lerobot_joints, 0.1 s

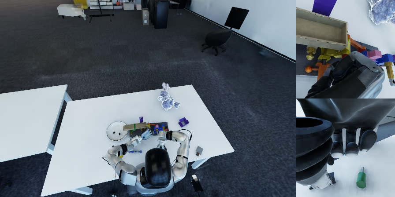R joints -90 -35 104 1 -98 -70 -74, 145 -91 32, -18 -32 -93, 94 -32 -7, 21, tips 7 -80 134, 6 -113 132, 13 -77 86, 27 -80 86, 39 -82 70. L joints -49 47 -80 -2 74 23 22, 347 5 68, 71 -31 -63, 5 -87 50, 15, tips 9 79 132, 5 107 131, 10 78 86, 25 81 82, 38 84 71. Camera -129 50 1011, 66 -4 -75, -4 -100 2
{"right_j1.pos": -90.3, "right_j2.pos": -35.4, "right_j3.pos": 104.5, "right_j4.pos": 0.9, "right_j5.pos": -97.9, "right_j6.pos": -70.1, "right_j7.pos": -73.5, "right_grip.pos": 24, "right_thumb_x.pos": 6.7, "right_thumb_y.pos": -79.7, "right_thumb_z.pos": 133.8, "right_index_x.pos": 6.2, "right_index_y.pos": -113.0, "right_index_z.pos": 132.1, "right_middle_x.pos": 12.9, "right_middle_y.pos": -76.6, "right_middle_z.pos": 86.4, "right_ring_x.pos": 27.5, "right_ring_y.pos": -79.5, "right_ring_z.pos": 86.2, "right_little_x.pos": 39.4, "right_little_y.pos": -82.3, "right_little_z.pos": 70.1, "left_j1.pos": -48.9, "left_j2.pos": 46.7, "left_j3.pos": -79.7, "left_j4.pos": -1.6, "left_j5.pos": 73.9, "left_j6.pos": 23.5, "left_j7.pos": 22.1, "left_grip.pos": 19, "left_thumb_x.pos": 9.3, "left_thumb_y.pos": 78.5, "left_thumb_z.pos": 131.7, "left_index_x.pos": 4.9, "left_index_y.pos": 106.7, "left_index_z.pos": 131.0, "left_middle_x.pos": 10.3, "left_middle_y.pos": 78.0, "left_middle_z.pos": 85.5, "left_ring_x.pos": 24.6, "left_ring_y.pos": 80.7, "left_ring_z.pos": 81.6, "left_little_x.pos": 38.2, "left_little_y.pos": 84.0, "left_little_z.pos": 70.9}

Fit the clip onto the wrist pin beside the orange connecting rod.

{"right_j1.pos": -89.3, "right_j2.pos": -35.0, "right_j3.pos": 105.2, "right_j4.pos": 1.6, "right_j5.pos": -98.5, "right_j6.pos": -69.1, "right_j7.pos": -73.4, "right_grip.pos": 22, "right_thumb_x.pos": 6.8, "right_thumb_y.pos": -80.2, "right_thumb_z.pos": 133.6, "right_index_x.pos": 6.3, "right_index_y.pos": -112.5, "right_index_z.pos": 131.9, "right_middle_x.pos": 12.9, "right_middle_y.pos": -76.6, "right_middle_z.pos": 86.3, "right_ring_x.pos": 27.5, "right_ring_y.pos": -79.5, "right_ring_z.pos": 86.3, "right_little_x.pos": 39.4, "right_little_y.pos": -82.3, "right_little_z.pos": 70.1, "left_j1.pos": -48.9, "left_j2.pos": 46.7, "left_j3.pos": -79.7, "left_j4.pos": -1.6, "left_j5.pos": 73.9, "left_j6.pos": 23.5, "left_j7.pos": 22.1, "left_grip.pos": 0, "left_thumb_x.pos": 9.2, "left_thumb_y.pos": 78.1, "left_thumb_z.pos": 131.9, "left_index_x.pos": 4.9, "left_index_y.pos": 106.7, "left_index_z.pos": 131.0, "left_middle_x.pos": 10.2, "left_middle_y.pos": 78.0, "left_middle_z.pos": 85.4, "left_ring_x.pos": 24.6, "left_ring_y.pos": 80.7, "left_ring_z.pos": 81.6, "left_little_x.pos": 38.2, "left_little_y.pos": 84.0, "left_little_z.pos": 70.8}
